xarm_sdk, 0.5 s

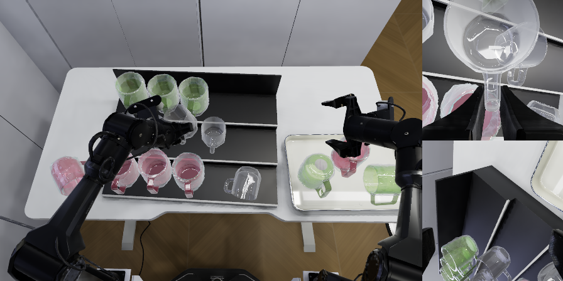R 380 -292 238, 59 39 -71, -70 -21 -69, 99. L 350 105 217, 41 -29 -86, 12 -92 37, 13. Camera -7 -7 881, 46 3 -89, 2 -100 -2
right.set_servo_cartesian([379.8, -291.6, 237.7, -136.0, 8.4, -65.3])
right.set_gripper_position(842)
left.set_servo_cartesian([350.1, 104.9, 217.3, 156.9, -20.2, 15.6])
left.set_gripper_position(112)

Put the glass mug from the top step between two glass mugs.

right.set_servo_cartesian([340.5, -365.2, 198.7, -147.3, 5.1, -76.2])
right.set_gripper_position(849)
left.set_servo_cartesian([368.4, 105.7, 151.5, 175.9, -23.5, 7.0])
left.set_gripper_position(0)
